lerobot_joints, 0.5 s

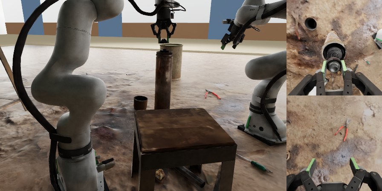R joints -2 -64 -7 -161 -4 126 -5, 349 -528 397, 49 0 -87, 2 -100 1, 91. L joints -39 19 -24 -68 5 85 -22, 342 -62 459, -4 -2 -100, -60 -80 4, 42. Camera -739 523 555, 87 -37 -32, -39 -92 0
{"right_j1.pos": -2.4, "right_j2.pos": -64.0, "right_j3.pos": -7.2, "right_j4.pos": -160.9, "right_j5.pos": -3.9, "right_j6.pos": 126.4, "right_j7.pos": -5.2, "right_grip.pos": 100, "left_j1.pos": -38.8, "left_j2.pos": 18.8, "left_j3.pos": -23.6, "left_j4.pos": -67.8, "left_j5.pos": 5.1, "left_j6.pos": 85.0, "left_j7.pos": -21.8, "left_grip.pos": 46}

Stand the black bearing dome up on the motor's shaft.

{"right_j1.pos": -2.4, "right_j2.pos": -64.0, "right_j3.pos": -7.2, "right_j4.pos": -160.9, "right_j5.pos": -3.9, "right_j6.pos": 126.4, "right_j7.pos": -5.2, "right_grip.pos": 100, "left_j1.pos": -40.1, "left_j2.pos": 19.2, "left_j3.pos": -23.2, "left_j4.pos": -67.7, "left_j5.pos": 7.4, "left_j6.pos": 85.7, "left_j7.pos": -24.4, "left_grip.pos": 2}
